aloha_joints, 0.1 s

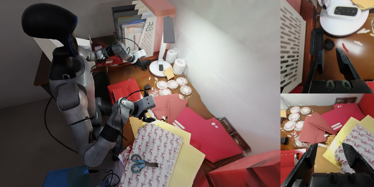R joints -13 -56 5 -41 105 42 -69, 283 -186 129, 75 -6 -65, -9 -100 -2, 61. L joints -38 46 -10 -2 -70 72 43, 367 238 67, 65 19 -74, 3 -97 -23, 27. Camera 150 -427 647, 18 57 -80, 95 -30 0
[-0.670, 0.811, -0.171, -0.034, -1.228, 1.254, 0.754, 0.33, -0.227, -0.972, 0.086, -0.719, 1.836, 0.735, -1.205, 0.74]

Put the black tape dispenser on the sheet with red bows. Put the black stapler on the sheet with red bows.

[-0.673, 0.879, -0.183, -0.005, -1.185, 1.228, 0.659, 0.32, -0.322, -0.913, 0.180, -0.700, 1.827, 0.738, -1.268, 0.74]
